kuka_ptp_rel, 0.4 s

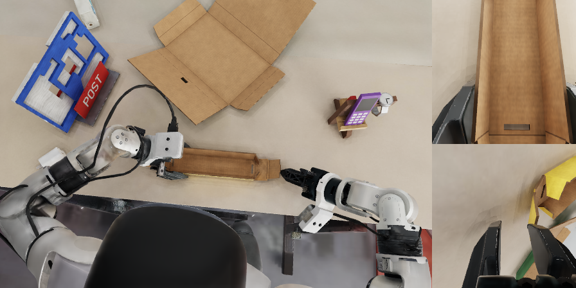R joints -17 -63 7 2 -68 -71 4, 239 -151 27, 29 64 -71, -5 75 66, 24. L joints -30 60 -37 -18 -25 28 -51, 228 77 10, 7 -70 -71, -100 -10 0, 59. Camera 83 -21 684, 29 6 -96, 19 -98 0

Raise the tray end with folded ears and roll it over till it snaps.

R: PTP_REL {A1 -0.96, A2 1.86, A3 3.55, A4 -7.17, A5 10.87, A6 6.54, A7 13.85}
R: GRIP(25.7)
L: PTP_REL {A1 0.29, A2 0.16, A3 0.28, A4 -0.57, A5 -0.22, A6 0.51, A7 0.50}
L: GRIP(51.5)
